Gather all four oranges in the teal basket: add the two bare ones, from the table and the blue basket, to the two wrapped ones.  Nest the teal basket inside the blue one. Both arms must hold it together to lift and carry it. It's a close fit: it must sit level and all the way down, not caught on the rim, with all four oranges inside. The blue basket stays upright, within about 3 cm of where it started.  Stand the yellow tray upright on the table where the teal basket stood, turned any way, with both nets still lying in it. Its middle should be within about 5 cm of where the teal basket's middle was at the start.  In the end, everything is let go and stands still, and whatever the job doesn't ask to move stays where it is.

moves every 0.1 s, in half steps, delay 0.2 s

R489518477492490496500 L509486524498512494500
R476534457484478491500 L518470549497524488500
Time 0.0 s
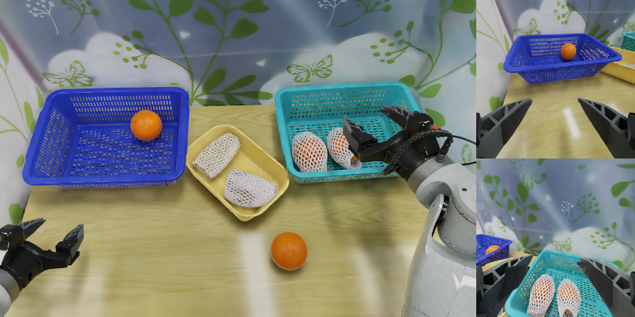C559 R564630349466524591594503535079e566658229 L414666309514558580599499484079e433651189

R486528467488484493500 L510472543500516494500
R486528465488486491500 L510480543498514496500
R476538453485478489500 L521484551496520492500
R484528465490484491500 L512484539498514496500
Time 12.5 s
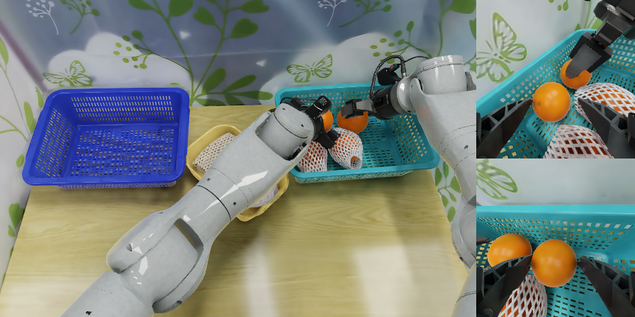C559 R581680385471586541595523520079e593608282 L556675380549562561569515429079e475622278

R502504498
hold
hold
hold
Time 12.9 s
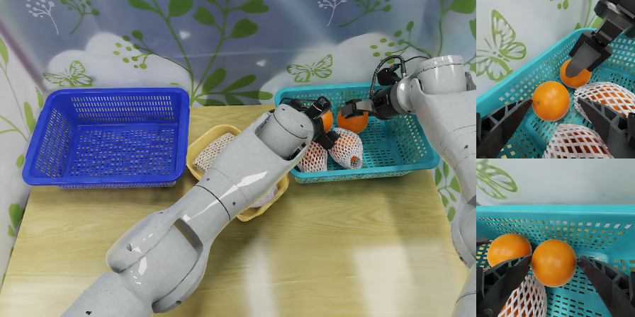C559 R581680385471586541595523520079e593608282 L556675379549563561569515429079e474623278

R513470483 L483476479496496500500
R524438469 L464450456494494498500
R523436479504502502500 L476450465487488487500
R510454491506502502500 L489464481479482483500
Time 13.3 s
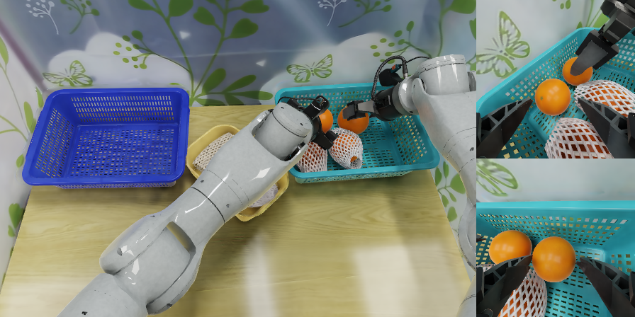C559 R584675381472587540596522519079e596607279 L551671376546565561571514431079e471626277

R506472492504502500500 L494474494477478481500
R506476494504502500500 L494478498477478481500
R506480496504504498500e519482485 L494484498475478481500e514492501
R508482496504506498500e519480485 L494484502477478481500e512490505
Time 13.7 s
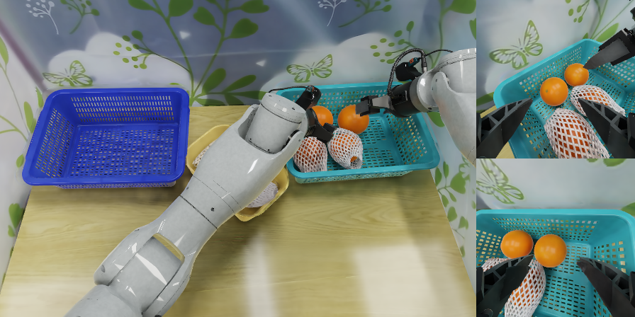C559 R588669379474586544596520517079e603605274 L548665373546569556582491444079e470630275

R510480497504506494500 L490484505479478483500
R510480499504508494500 L494484502477478481500
R508484496502510492500 L492488500477478479500
R512484497503512490500 L492490498477478479500e506496500
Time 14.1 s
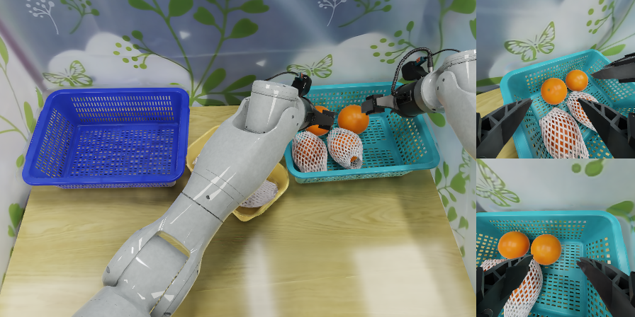C559 R591666378482587547598515510079e606603271 L546661374546571553588472461079e473629275

R516482495501514486493e510484491 L486490495477480481493e502496502
R524482493499518480493e508480494 L476486499479480487493
R528476493499520476493 L477486487480482495493
R526478491497522478500 L477490479484488503500
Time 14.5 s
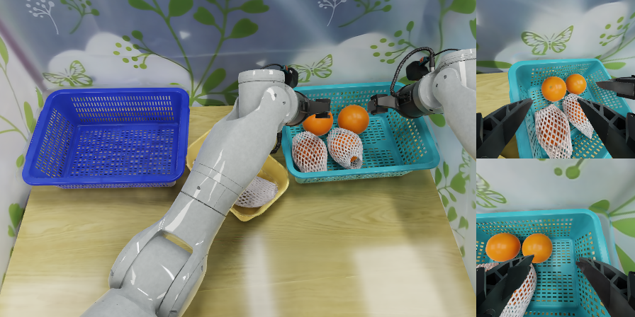C559 R596665376498588547600503499073e607602269 L543659374546574549588458479073e476628274

R526480491493518480494 L475494473485492515494e504492504
R522482493493514482495 L467500472489492527495
R510482501498508492500e497478510 L481496485495496520500
R506488498498502498500e502474504 L491498484495496514500
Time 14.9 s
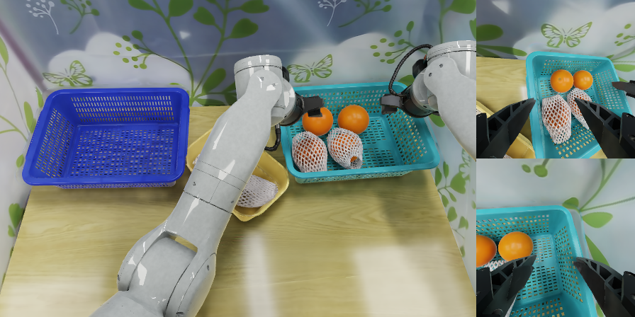C559 R604662373521589541598485484065e606601271 L536658368532584543594468492065e479626274

R518484497498502496500 L483504481495494520500e502492506
R516486497498502498500 L489502477495496518500e498490508
R506490498 L486502491497498514500
R504492500 L492502492497496510500
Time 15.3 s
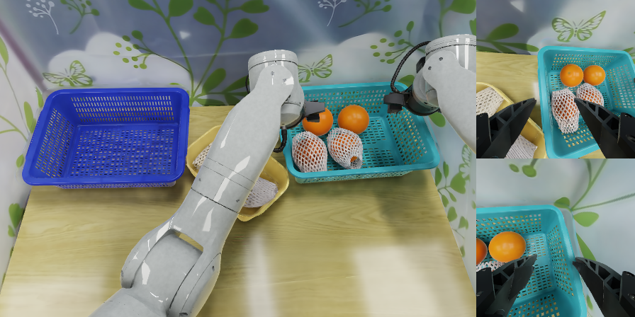C559 R607661372524589539597482483065e606598271 L532659365520589541598480496065e480624274

R504492500500498502500e506478498 L493502490495494510500
R506492500e506474496 L497502490496494508500e489490511
R508488502502498502500 L494502492498496506500e481490515
R504490502 L486502497499496512500
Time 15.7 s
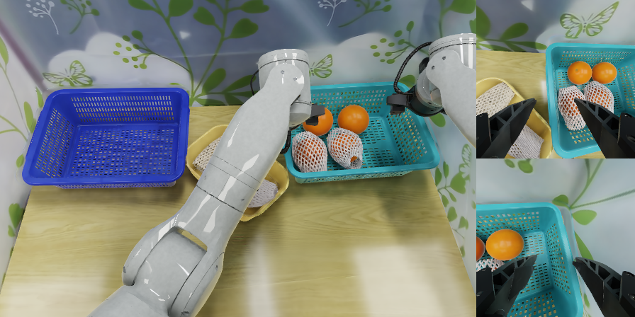C559 R608661372523590538597481484065e607596271 L532659363515591539599484500065e480623275

R504492500 L492500494498496508500
R502492500500496502500 L496500492498496508500
R500494500e504480498 L498502494e454476536
R500494502e502480498 L500500496e450478535
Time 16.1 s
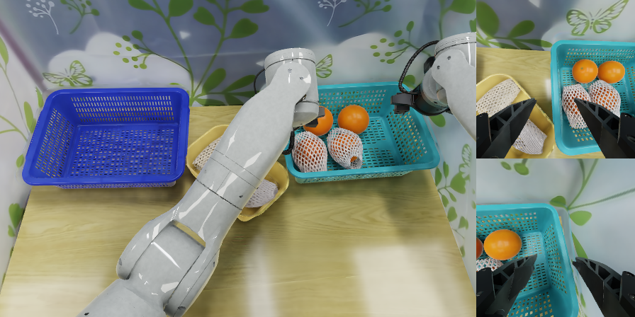C559 R609660371522590538597482486065e607594271 L529659362507592539600491504065e478621278

R500490504 L479498511506500508500
R496492504
R496494504
R496494504
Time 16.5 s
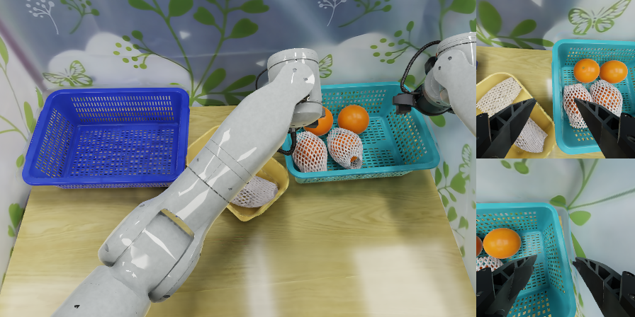C559 R610660371522590538597482486065e607593271 L529659362506592539600492504065e473619281

R496496502
hold
hold
hold
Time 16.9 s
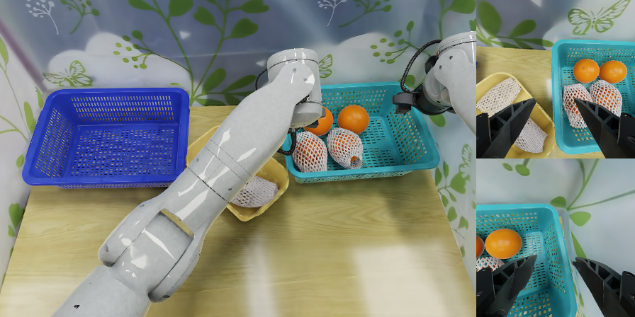C559 R609660371521590538598483486065e607593271 L529659362506592539600491504065e473619281

R506518504500500494500 L495516512502502500500
R512536509497502488500 L493532524504504500500
R510550505494500492500 L489544525
R508544506 L495542522e491478514
R512538501 L497534518e493474514
